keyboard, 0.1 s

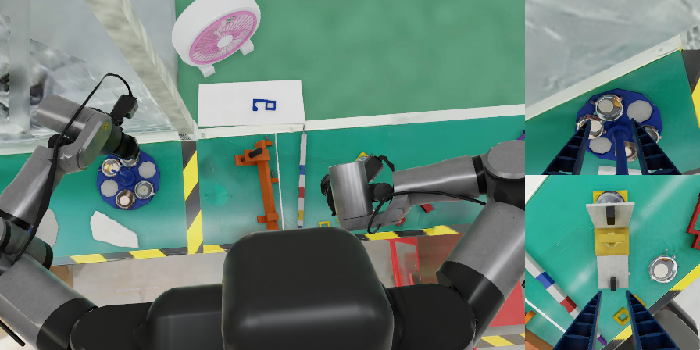R 192 1073 126, 11 98 13, 77 0 -63, 30. L -343 1079 243, 2 100 5, 94 0 -33, 50. Camera 1147, 0 99 17, 100 0 0

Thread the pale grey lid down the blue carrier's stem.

R> x1 L> l1 x1
